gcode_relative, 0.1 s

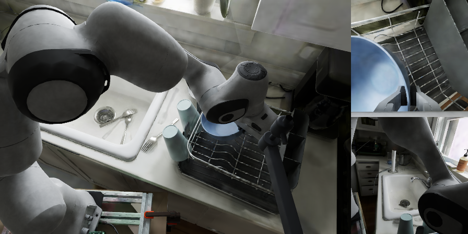R 256 -565 164, -4 -18 -98, -71 -68 15, 3. Camera -113 -349 848, 51 2 -86, 4 -100 0

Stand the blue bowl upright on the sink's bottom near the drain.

G91 G1 X1.0 Y3.9 Z11.3 A4.3 B-2.1 C0.2 S0.0
